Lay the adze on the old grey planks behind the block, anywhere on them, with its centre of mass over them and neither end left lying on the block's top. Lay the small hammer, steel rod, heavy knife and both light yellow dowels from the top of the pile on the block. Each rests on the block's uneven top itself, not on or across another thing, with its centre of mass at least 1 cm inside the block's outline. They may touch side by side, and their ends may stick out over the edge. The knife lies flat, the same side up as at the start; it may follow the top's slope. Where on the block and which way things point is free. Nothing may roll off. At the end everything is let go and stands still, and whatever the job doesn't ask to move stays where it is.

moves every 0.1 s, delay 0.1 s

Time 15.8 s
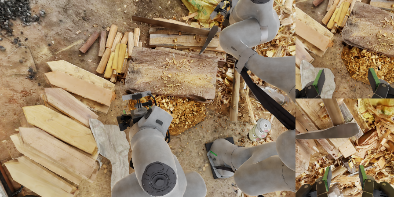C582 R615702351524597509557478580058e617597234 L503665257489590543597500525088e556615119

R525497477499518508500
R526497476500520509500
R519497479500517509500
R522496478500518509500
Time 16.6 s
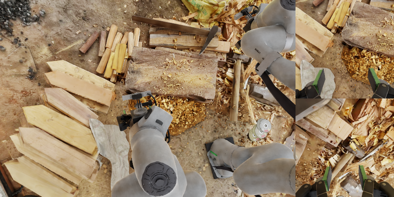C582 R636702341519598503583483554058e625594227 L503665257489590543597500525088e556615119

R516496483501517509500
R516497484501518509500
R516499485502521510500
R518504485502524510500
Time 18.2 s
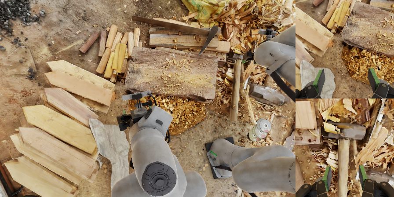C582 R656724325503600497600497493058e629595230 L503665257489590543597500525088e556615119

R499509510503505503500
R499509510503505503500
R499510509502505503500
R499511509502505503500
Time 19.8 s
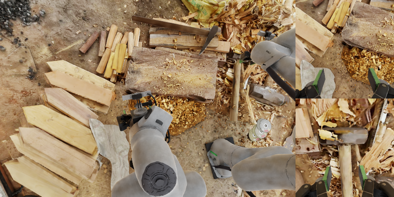C582 R656731327499600500599501484058e628597235 L503665257489590543597500525088e556615119

hold
hold
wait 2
R500510500
R500520500
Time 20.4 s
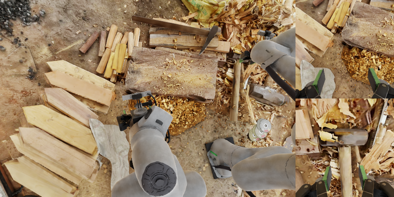C582 R656731328499600500599501485058e628597236 L503665257489590543597500525088e556615119

R501531501
R503538501
R503538501
R503535501
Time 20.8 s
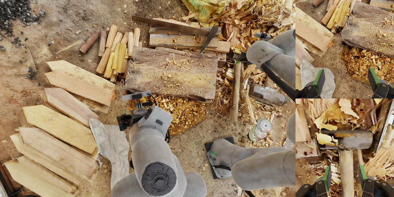C582 R656739328498600500599502485058e626600241 L503665257489590543597500525088e556615119

R503522502
R502516503
R502512503
R501508502
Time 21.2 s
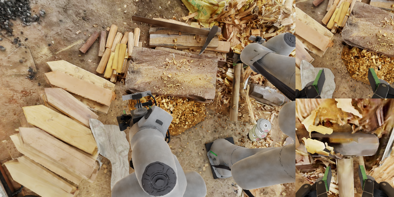C582 R656747328499600499599501485058e625604247 L503665257489590543597500525088e556615119

R501509502
R501509501
R501508502
R502507501
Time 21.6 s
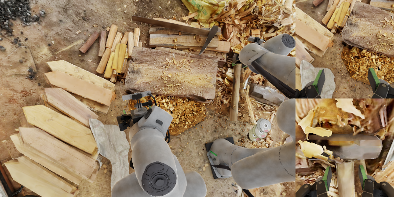C582 R656750328499600499599501485058e625605249 L503665257489590543597500525088e556615119

R502506502
R502506502
R501506502
R501506501
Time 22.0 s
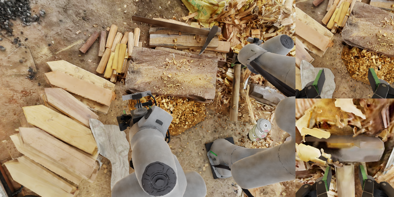C582 R656752328499600499599501485058e625606250 L503665257489590543597500525088e556615119

R501506501
R501505501
R501503501
R501503501
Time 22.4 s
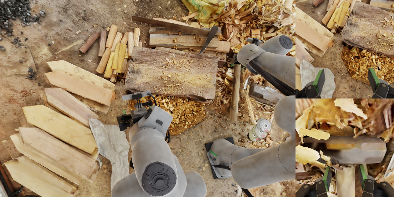C582 R656753328498600499599501484058e625607251 L503665257489590543597500525088e556615119

R501503501
R501503501
R501503501
R502503501
R502503501
R502499501
R502495501
R501496501500500499460
R502496501500500499460
R501496500500500499460
R501497499500500499460
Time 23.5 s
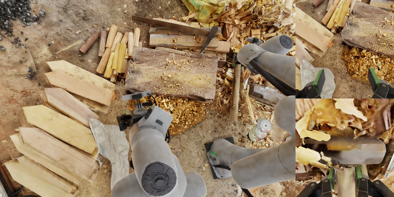C582 R656752328498600500599501484040e625607251 L503665257489590543597500525088e556615119

R501497499500500499463
R501497499500500499463
R501497499500500499463
R501497499
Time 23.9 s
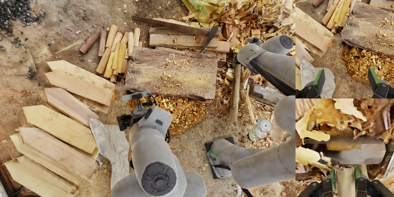C582 R656752328499600500599501484037e625607251 L503665257489590543597500525088e556615119

R501497499
R501497499
R501497499
R501489499
R501482499
R501469499
R501456499
R499448499
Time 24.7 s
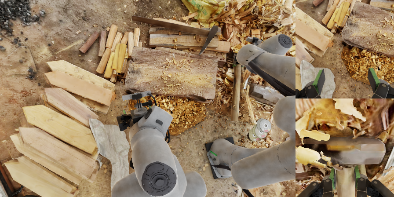C582 R657752328502600498599498486037e624606250 L503665257489590543597500525088e556615119

R498441501502501503490
R498448502503501504490
R496459501503501504490
R494470500502501504490
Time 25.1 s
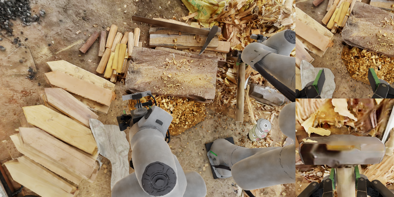C582 R658743328502600498599497486037e625603245 L503665257489590543597500525088e556615119

R493478499502501503490
R494480500
R494479502
R495479504502500502490
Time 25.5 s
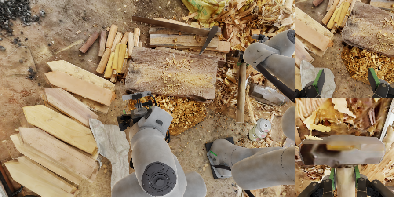C582 R658741327501600498599498485037e626601243 L503665257489590543597500525088e556615119

R496481503
R497487502
R499494501
hold
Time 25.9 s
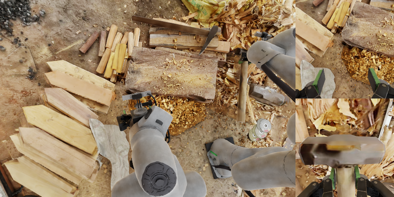C582 R656736328499600500599501485037e627599240 L503665257489590543597500525088e556615119

R501505500
R501506501
R501505502
R502504504
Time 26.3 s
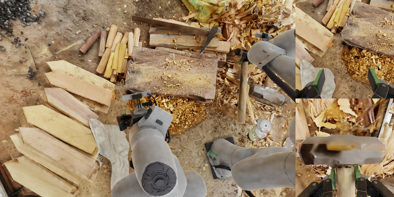C582 R656736327499600499599501485037e627599239 L503665257489590543597500525088e556615119

R502503504
R502503505
R502502505
R502501506
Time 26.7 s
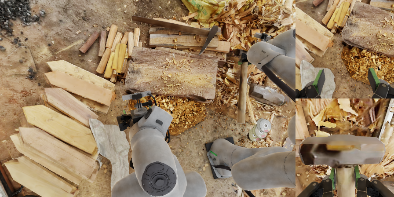C582 R656736327499600499599501485037e627599239 L503665257489590543597500525088e556615119

R502500505
R501499504
R500499502
hold
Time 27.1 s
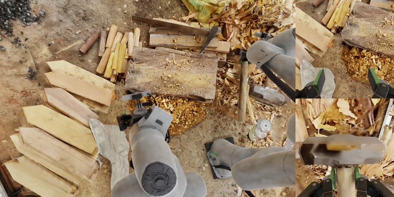C582 R657736328500600499599500485037e627599240 L503665257489590543597500525088e556615119

hold
hold
R496488498
R494477497
R488455494
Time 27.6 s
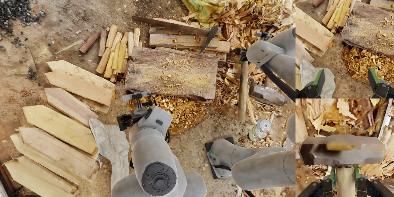C582 R657736329501600499599499485037e627599239 L503665257489590543597500525088e556615119

R482436490501500500490
R469426482
R458423476
R463445475500500503490
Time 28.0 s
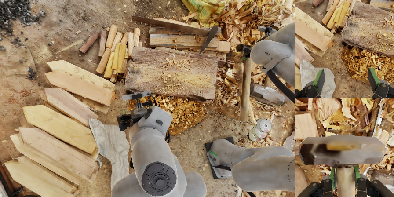C582 R653722329505600500599495484037e629595230 L503665257489590543597500525088e556615119

R461466471
R460483470499500501490
R456492469499499499490
R463494475
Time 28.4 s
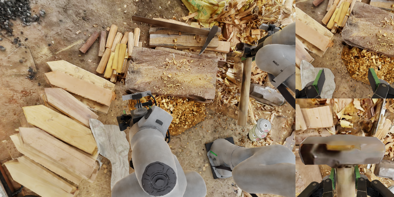C582 R643710324504600502598497483037e634591217 L503665257489590543597500525088e556615119

R460494477
R459492477500499500490
R457492476501499499490
R464492478
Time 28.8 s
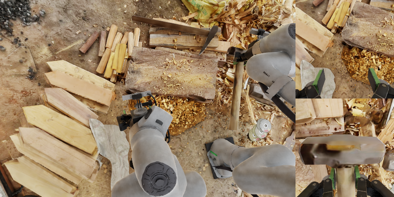C582 R632711318506600501598495483037e635590212 L503665257489590543597500525088e556615119

R462492477
R461492476501499500490
R458493475501499499490
R465493479
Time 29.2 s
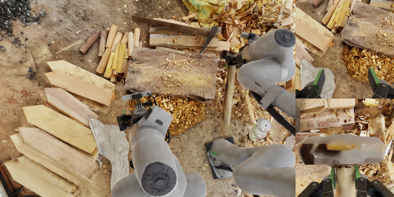C582 R621711313507600502598493482037e635589209 L503665257489590543597500525088e556615119

R463493478
R463493477500499499490
R459493475500499498490
R467493478
